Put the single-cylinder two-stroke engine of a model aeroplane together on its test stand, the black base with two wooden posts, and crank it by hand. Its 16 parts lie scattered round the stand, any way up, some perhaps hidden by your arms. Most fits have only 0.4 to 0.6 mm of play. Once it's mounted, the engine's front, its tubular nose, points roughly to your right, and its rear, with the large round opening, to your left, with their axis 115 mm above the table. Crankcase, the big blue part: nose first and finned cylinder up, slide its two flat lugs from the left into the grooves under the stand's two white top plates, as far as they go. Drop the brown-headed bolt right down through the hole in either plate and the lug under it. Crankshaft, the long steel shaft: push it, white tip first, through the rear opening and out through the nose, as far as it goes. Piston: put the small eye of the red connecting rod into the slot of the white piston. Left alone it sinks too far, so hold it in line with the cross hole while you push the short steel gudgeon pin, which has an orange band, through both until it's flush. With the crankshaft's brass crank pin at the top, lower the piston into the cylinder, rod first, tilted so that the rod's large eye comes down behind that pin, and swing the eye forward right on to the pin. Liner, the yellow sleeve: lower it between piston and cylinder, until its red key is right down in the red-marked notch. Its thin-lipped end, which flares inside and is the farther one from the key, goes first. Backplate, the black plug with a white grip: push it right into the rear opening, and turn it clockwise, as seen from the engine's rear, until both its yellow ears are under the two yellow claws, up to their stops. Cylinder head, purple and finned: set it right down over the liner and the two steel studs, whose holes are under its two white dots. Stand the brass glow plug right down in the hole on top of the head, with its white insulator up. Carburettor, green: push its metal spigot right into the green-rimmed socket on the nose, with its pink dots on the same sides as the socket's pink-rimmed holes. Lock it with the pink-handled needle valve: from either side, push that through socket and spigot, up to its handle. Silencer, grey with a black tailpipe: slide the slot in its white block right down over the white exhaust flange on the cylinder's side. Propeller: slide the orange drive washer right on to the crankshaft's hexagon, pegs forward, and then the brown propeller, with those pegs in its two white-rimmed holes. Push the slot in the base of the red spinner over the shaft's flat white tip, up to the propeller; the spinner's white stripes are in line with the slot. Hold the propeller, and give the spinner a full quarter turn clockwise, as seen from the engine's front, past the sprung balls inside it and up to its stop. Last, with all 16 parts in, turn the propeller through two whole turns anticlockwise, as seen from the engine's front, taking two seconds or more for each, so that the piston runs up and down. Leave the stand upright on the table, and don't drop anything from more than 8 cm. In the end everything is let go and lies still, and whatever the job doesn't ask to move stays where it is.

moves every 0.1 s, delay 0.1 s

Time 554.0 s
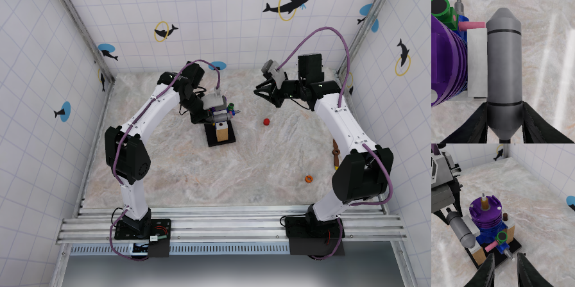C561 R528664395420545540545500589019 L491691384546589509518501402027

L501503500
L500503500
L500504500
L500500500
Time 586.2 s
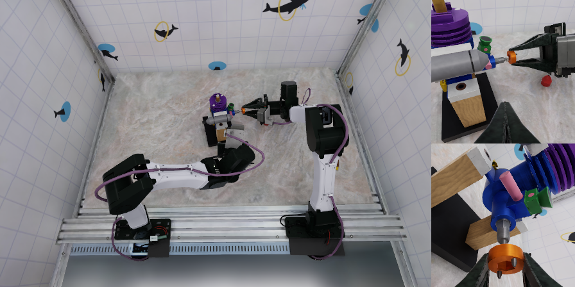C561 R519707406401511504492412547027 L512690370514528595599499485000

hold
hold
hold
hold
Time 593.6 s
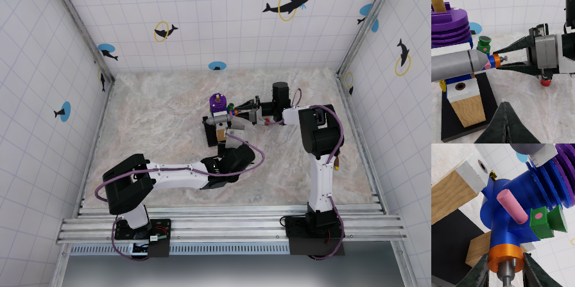C561 R511707404401512502491415553027 L512690370515528595599499485000

R492501500503501500500
R493500500503501500500
R493500500503501500500
R493501500503501500500
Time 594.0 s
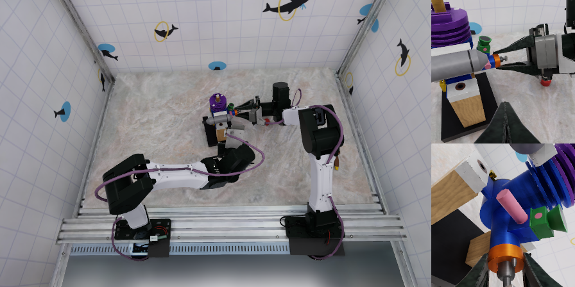C561 R511707404401512502491415553027 L512690370515528595599499485000

R493501500503501500500
R500500500500500500500
hold
hold
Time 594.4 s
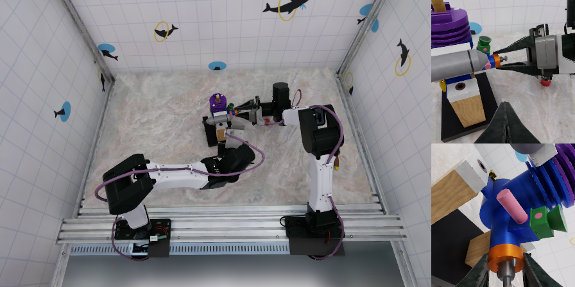C561 R511707404401511502492415552027 L512690370515528595599499485000

hold
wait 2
R499500500500500500514
R499500500500500500514
R500500500500500500510
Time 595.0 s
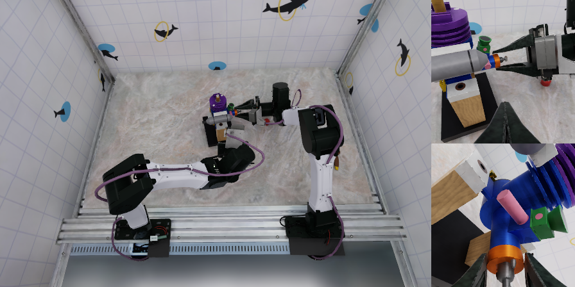C561 R511707403401511502491415552035 L512690370515528595599499485000

R503500502
R505500503
R504500503
R502500502
R502500502
R502500502
R502500502
R502500502
R502500502
R502501501
R502501501
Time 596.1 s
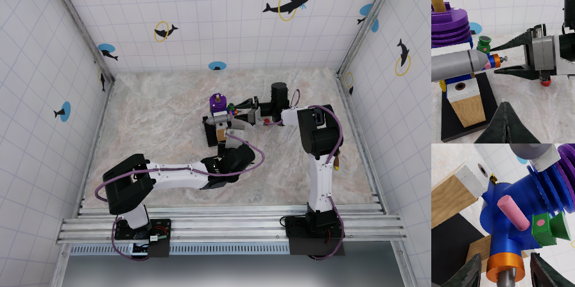C561 R510707403401511501491415552040 L512690370515528595599499485000

hold
hold
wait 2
R515503497497500499500
R530506494493500498500
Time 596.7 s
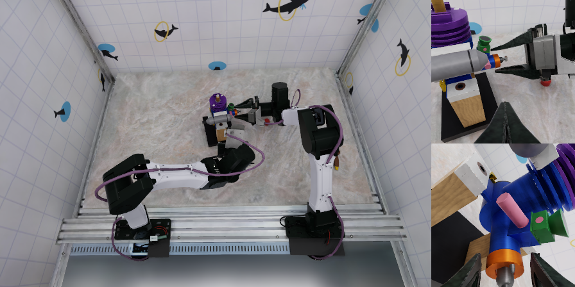C561 R511707403401511502491415552040 L512690370515528595599499485000

R542502501491505497500
R545493507491508496500
R545488507486516494500
R546484507480522492500
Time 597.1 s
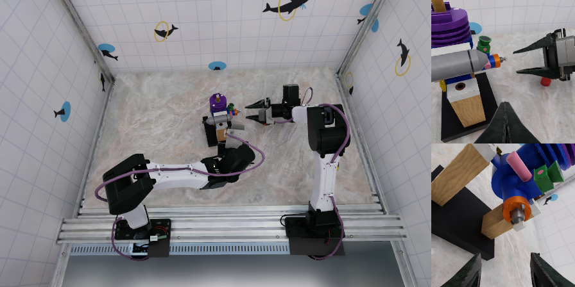C561 R524711407402516509493422562040 L512690370515528595599499485000

R554485503474530490500
R561490501469536490500
R566498495465540492500
R567503492464542494500
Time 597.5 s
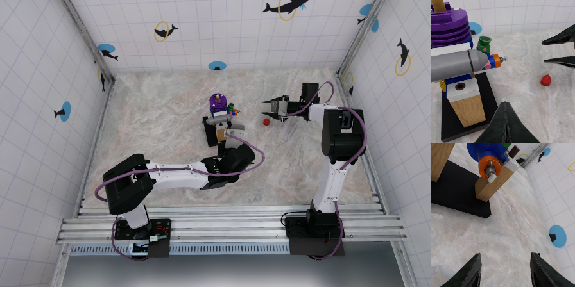C561 R542709410410529532507438578040 L512690370515528595599499485000

R567506485464543496500
R568507480465544497500
R568508473467546499500
R568508468469547499500
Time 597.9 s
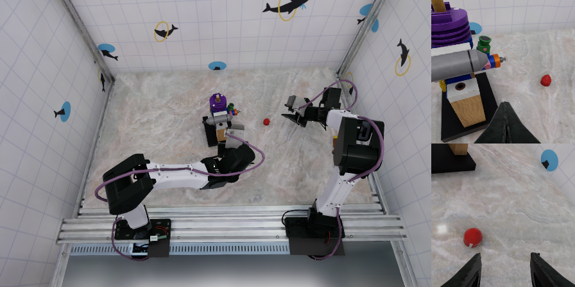C561 R565711407431549553541466585040 L512690370515528595599499485000

R566510460471548501500
R565510456472549501500
R563512449474550502500
R562512446476551502500
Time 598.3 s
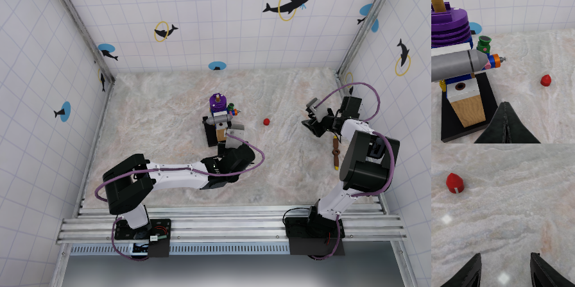C561 R586715397459567562577488563040 L512690370515528595599499485000

R557512440478551502500
R553512437480551501500
R545510438484547500500
R539509440486543500500
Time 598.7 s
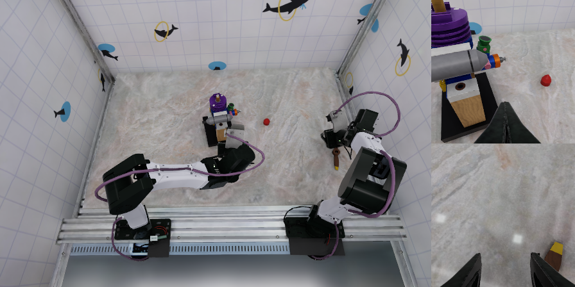C561 R604719380488580559598500520040 L512690370515528595599499485000

R528506452490533499500
R520504463493526498500
R510502477497516498500
R505500485499509498500
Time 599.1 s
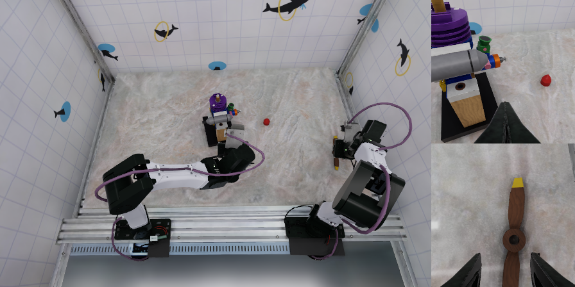C561 R613721367505586550599500489040 L512690370515528595599499485000

R503498491500505498500
R502497493500504497500
R502497494501503497500
R501496495501503497500
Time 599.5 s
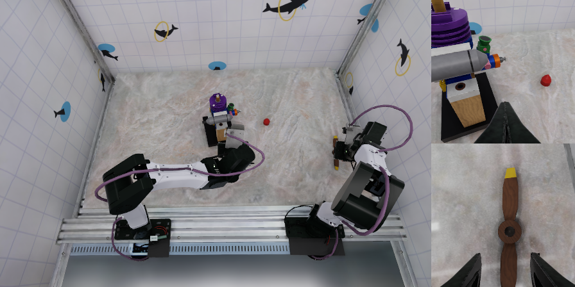C561 R614722365507587549599501484040 L512690370515528595599499485000

R501496497501502497500
R501497499
hold
hold
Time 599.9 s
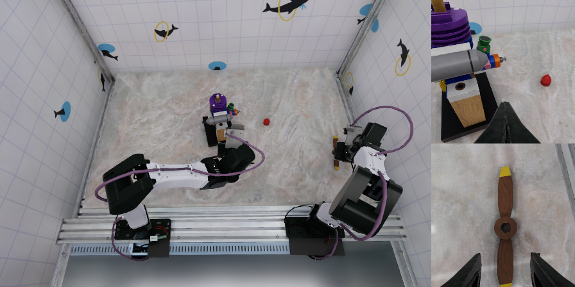C561 R614721364510587549598499482040 L512690370515528595599499485000

hold
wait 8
R501501504
R502503506
R503505507502500500500
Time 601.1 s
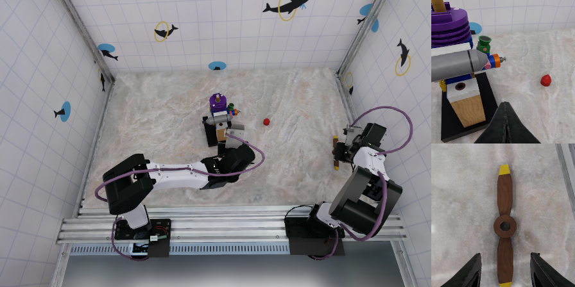C561 R614721364511587549598498482040 L512690370515528595599499485000

R503508507
R503512507
R502513506
R502514506
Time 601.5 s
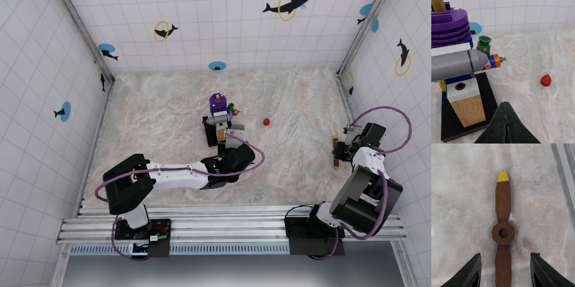C561 R615722365512585551598497482040 L512690370515528595599499485000

R502513506
R502513505
R501513505
R501514506
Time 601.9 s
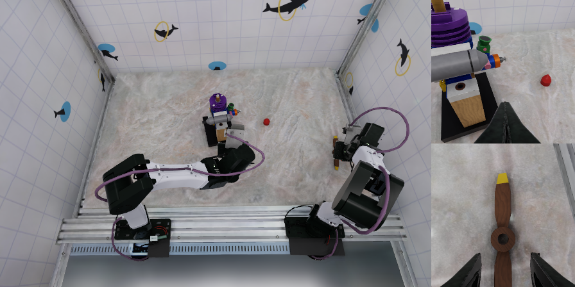C561 R615724367512585551598498482040 L512690370515528595599499485000

R501514505
R502514505
R502514505
R502513505
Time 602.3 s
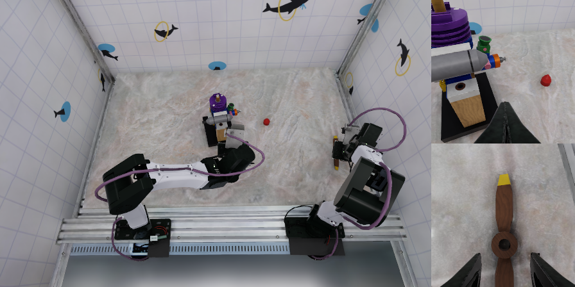C561 R616726368511585551598498482040 L512690370515528595599499485000

R501514505
R502515505
R502515505
R502515504
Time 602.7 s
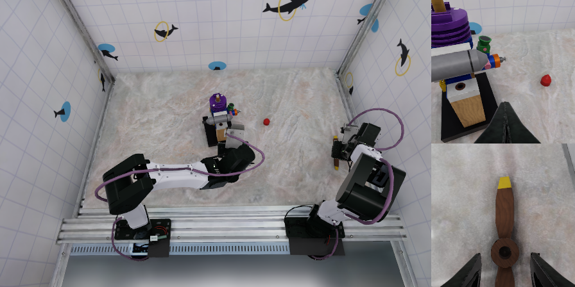C561 R616728370511585551598498482040 L512690370515528595599499485000

R501515504497501501500
R501514503497501501500
R501514503497501501500
R502513503
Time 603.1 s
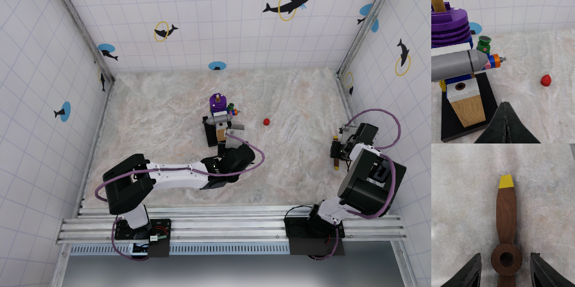C561 R616730371511586550598498482040 L512690370515528595599499485000

R503512504
R502512503
R502510502
R501509501
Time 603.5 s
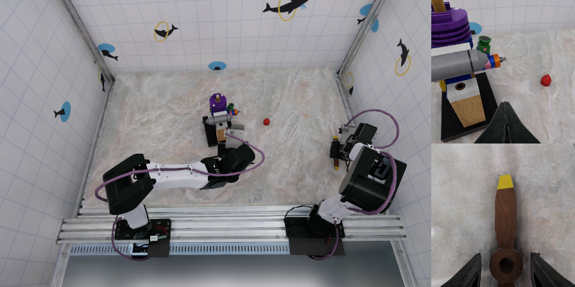C561 R616732371511586550598498482040 L512690370515528595599499485000

R501508500
R500509500
R500509499498500502500
R500509499498500502500
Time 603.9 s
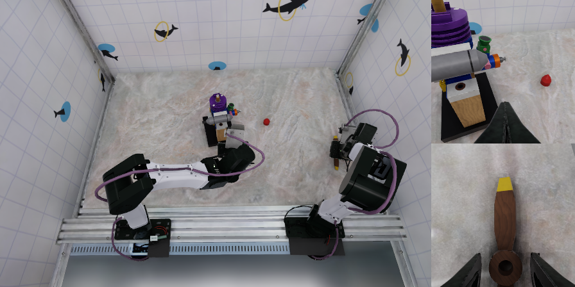C561 R616732372511586550598498482040 L512690370515528595599499485000

R500507499
R501503500
hold
hold
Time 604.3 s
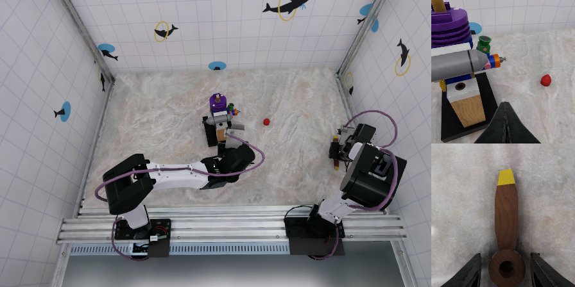C561 R616734371510587549598499482040 L512690370515528595599499485000

hold
R501499501500500500494
R501499501500500500494
R501499501500500500488
R501499501500500500488
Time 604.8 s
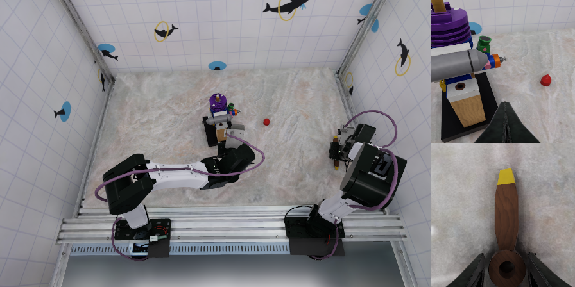C561 R616734371510587549598499482033 L512690370515528595599499485000

R501499501500500500488
R501498501500500500488
R501498501500500500494
R500499501500500500494
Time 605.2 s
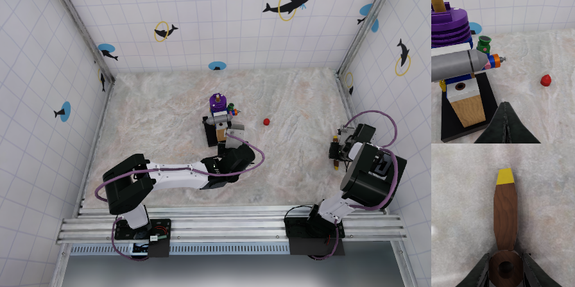C561 R616734371510587549598499482027 L512690370515528595599499485000

R500499501500500500494
R500499501500500500504
hold
hold
hold
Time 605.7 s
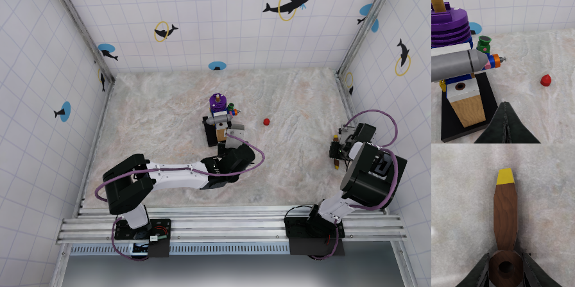C561 R616734372510587549598499482027 L512690370515528595599499485000

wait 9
R496492498499501502500
R493484497499501505500
R486479505500503510500
R479475515503504515500
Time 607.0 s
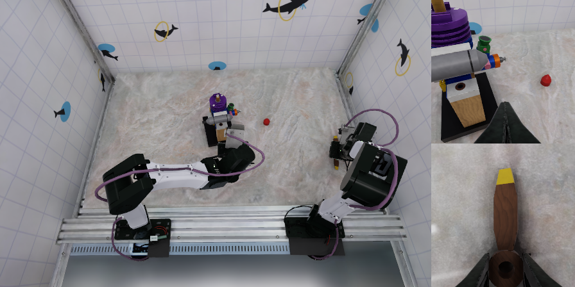C561 R616733371509588546598501480027 L512690370515528595599499485000

R463476528505505524500
R450480536504506532500
R438484542500508540500
R430487543496509546500
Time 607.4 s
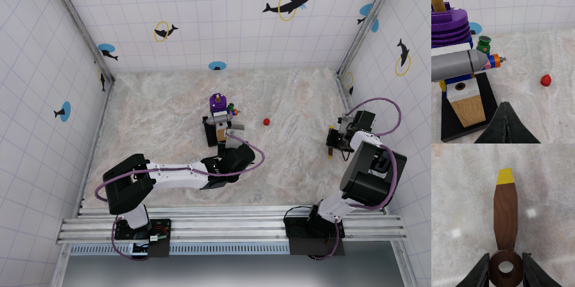C561 R608726381495587550595520475027 L512690370515528595599499485000

R424486539491510549500
R420483536488510550500
R417481530482510549500
R415480525478509549500
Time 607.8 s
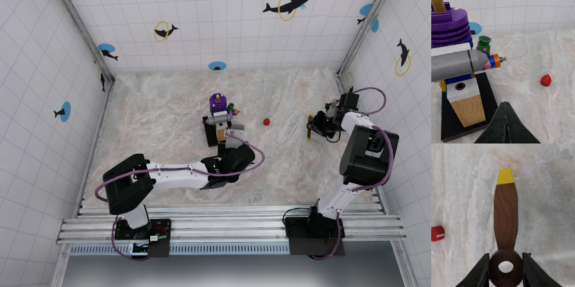C561 R587722396464581546577554465027 L512690370515528595599499485000

R414479518473508548500
R414479513468507547500
R414478507464506544500
R415477503462504542500
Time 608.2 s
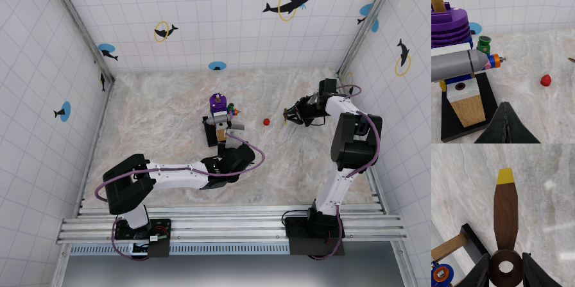C561 R562717406436569533547570446027 L512690370515528595599499485000

R421478499463502537500
R428479498464500533500
R443483497471499525500
R453485496477499520500
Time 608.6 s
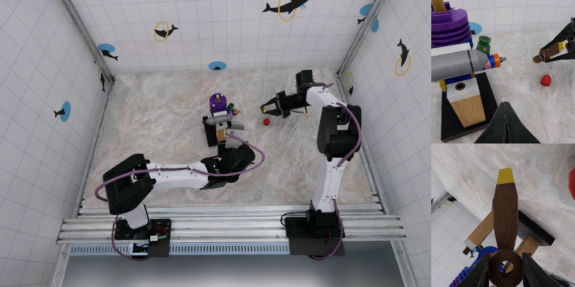C561 R539712410417554516526561425027 L512690370515528595599499485000

R465489493484499514500
R471492492489499510500
R475495491492499508500
R477498490495498507500
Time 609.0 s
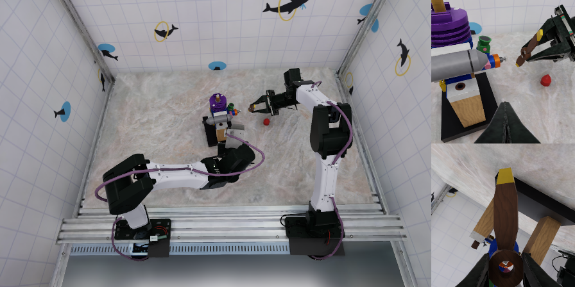C561 R528710409413548508520551416027 L512690370515528595599499485000

R484499491497498506500
R490499491498498505500
R494496494499498505500
R495496494500498505500
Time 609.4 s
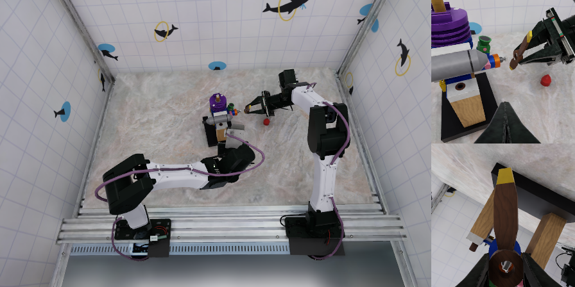C561 R525710408412547507519548415027 L512690370515528595599499485000

R495496493500498505500
R495496493500498505500
R496495494500498504500
R497492497501498503500
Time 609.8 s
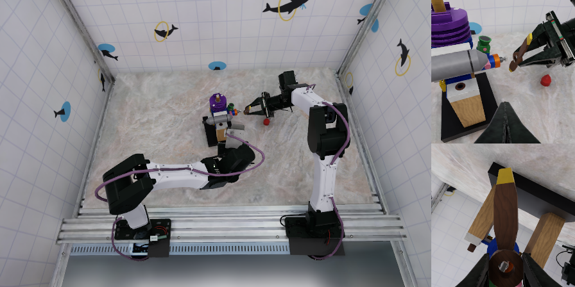C561 R524711407411546506518547414027 L512690370515528595599499485000

R497492498
R498494499
R499495500
R500496500
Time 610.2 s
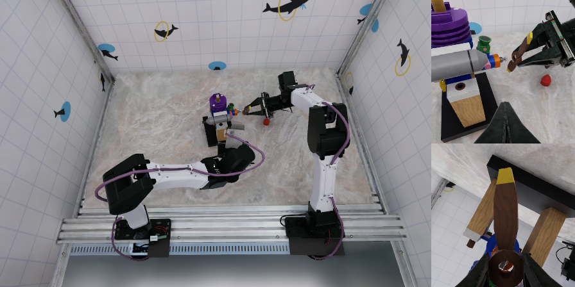C561 R523710407410543505518547414027 L512690370515528595599499485000

R501496501
R501496501
R501496501
R501496501
R501496501
R501497500
hold
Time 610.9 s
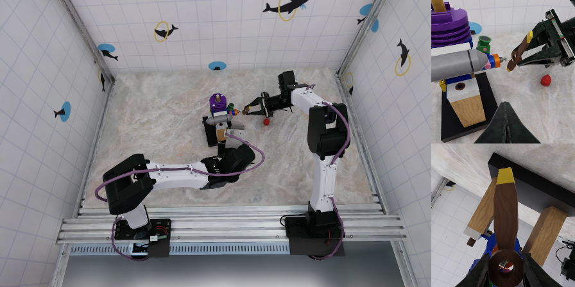C561 R523710406410543505518548414027 L512690370515528595599499485000

hold
hold
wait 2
R498501500498500499500
R495501499496501499500
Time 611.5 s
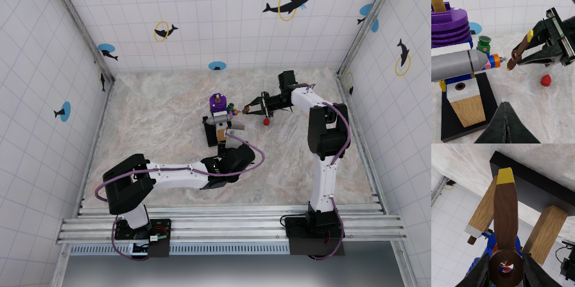C561 R523709407410543505518549415027 L512690370515528595599499485000

R494502498495501498500
R492504497494501498500
R491504497494501498500
R493505499495501498500
